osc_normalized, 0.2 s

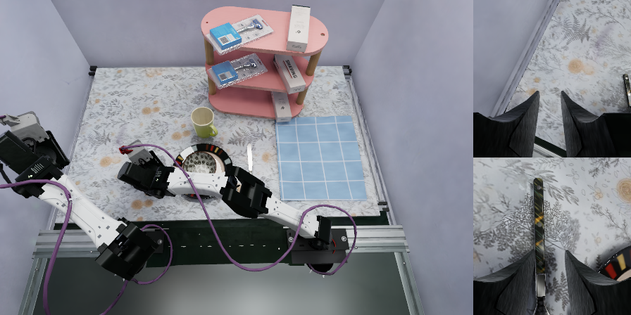R 258 255 31, 77 30 -56, 49 -85 22, 33. L 199 477 240, 73 36 -58, 44 -90 0, 24. Camera -186 -13 970, 46 -3 -89, -2 -100 2

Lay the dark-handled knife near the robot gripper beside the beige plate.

[-0.072, -0.069, 0.048, -0.054, 0.016, 0.003, 0.26, 0.000, 0.000, 0.000, 0.000, 0.000, 0.000, 0.47]
